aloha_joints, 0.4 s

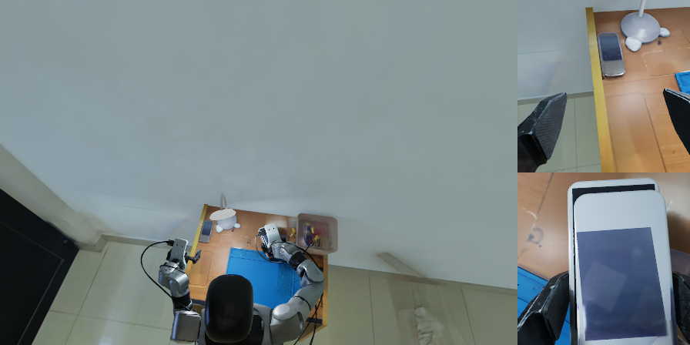R joints -55 -42 58 18 84 40 -22, 361 -125 35, 51 15 -85, 30 -95 1, 71. L joints -16 11 20 -34 44 71 -73, 303 207 115, 76 -23 -61, -27 -96 3, 82. Camera -104 -45 1241, 57 -2 -82, -1 -100 2
[-0.278, 0.199, 0.345, -0.589, 0.766, 1.236, -1.272, 1.00, -0.953, -0.731, 1.004, 0.322, 1.468, 0.697, -0.389, 0.87]

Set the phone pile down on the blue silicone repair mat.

[-0.278, 0.199, 0.345, -0.589, 0.766, 1.236, -1.272, 1.00, -0.947, -0.835, 1.079, 0.126, 1.334, 0.681, -0.187, 0.37]
